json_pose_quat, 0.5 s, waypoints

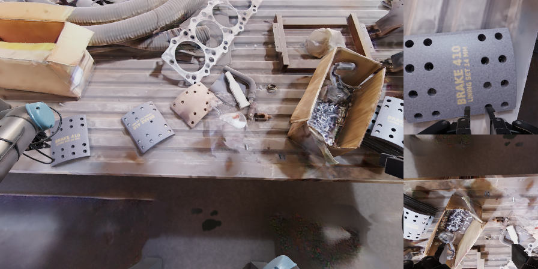R 372 -371 440, 50 -2 -87, 3 100 0, 88. L 513 632 74, -8 1 -100, -97 -23 7, 24. Camera 251 -1 838, 38 4 -93, 4 -100 -2
{"right": {"position": [0.372, -0.371, 0.440], "rotation": [0.257, 0.015, 0.966, -0.005], "gripper": 0.088}, "left": {"position": [0.513, 0.632, 0.074], "rotation": [0.022, 0.783, -0.620, -0.032], "gripper": 0.024}}

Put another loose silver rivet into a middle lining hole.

{"left": {"position": [0.543, 0.748, 0.073], "rotation": [0.244, 0.585, -0.757, 0.156]}}
